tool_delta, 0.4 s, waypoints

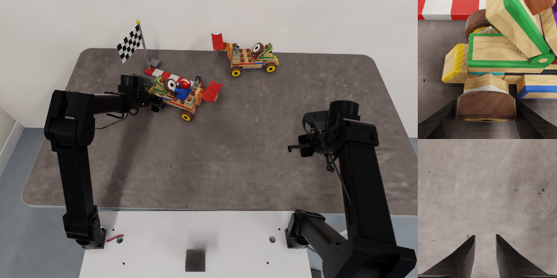R 301 662 375, -5 91 42, 99 -1 14, 19. L -220 809 676, 29 71 64, 91 0 -41, 51. Camera 836, 1 86 52, 100 -1 0

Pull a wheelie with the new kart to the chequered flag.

R500500500500500500499 L572539428497500501459
